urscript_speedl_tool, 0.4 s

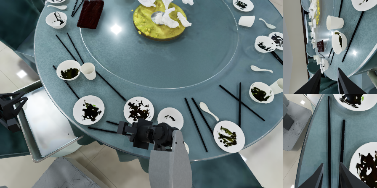R -10 660 117, -56 81 17, 18 -8 98, 25. L -414 573 231, 53 36 77, -16 93 -33, 26. Camera 737, 5 91 40, 100 -5 0

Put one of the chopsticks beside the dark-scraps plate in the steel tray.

speedl(in_tool([-0.026, 0.000, 0.023, 0.06, -0.11, 0.04]), a=5) # right
rq_move(184) # right
speedl(in_tool([0.000, 0.000, 0.000, 0.00, 0.00, 0.00]), a=5) # left
rq_move(180) # left
